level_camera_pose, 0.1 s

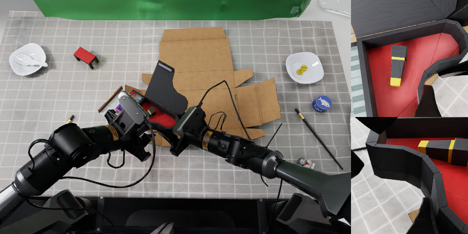R -32 698 228, -79 43 44, 55 16 82, 55. L -87 630 190, 46 81 36, 65 -3 -76, 40. Camera 856, -2 94 34, 100 2 0
R492674307421543544555516582055 L478658298546581536565497424040

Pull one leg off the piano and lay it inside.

R491670308418536545557536574040 L478659295553574542564497423040
